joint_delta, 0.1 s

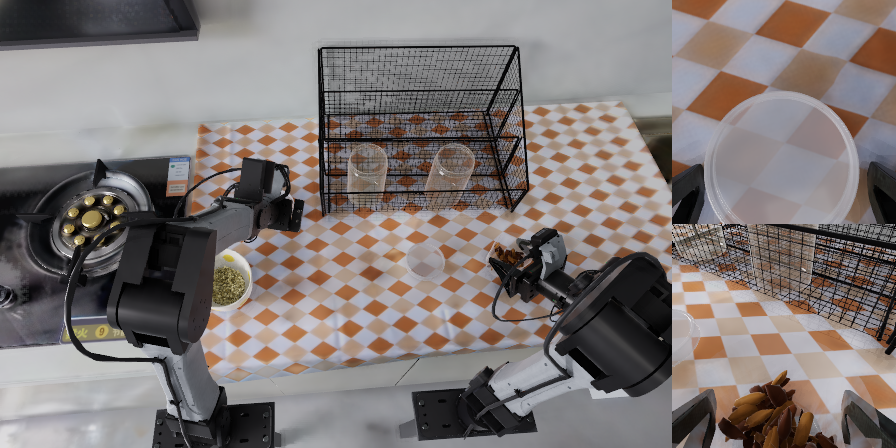R joints -54 99 36 -13 -67 -75, 279 -349 53, 80 47 -38, 50 -86 0, 73. L joints -14 110 61 -7 0 1, 435 122 14, 53 -14 -84, -25 -97 0, 97. Camera -46 19 827, 47 -3 -88, -7 -100 0

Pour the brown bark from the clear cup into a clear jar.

R500469517444508494460 L502478516450506505501
